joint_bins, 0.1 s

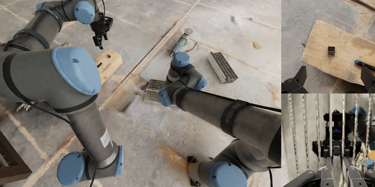R joints -54 -101 -122 -48 90 133, 457 -134 53, 0 0 -100, -99 14 0, 19. L joints -78 -120 -68 -82 90 108, 711 314 215, 0 0 -100, -99 14 0, 87. Camera 78 13 754, 45 5 -89, 6 -100 -3

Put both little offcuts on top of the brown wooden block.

128 128 128 128 128 128 98 128 128 128 128 128 128 254
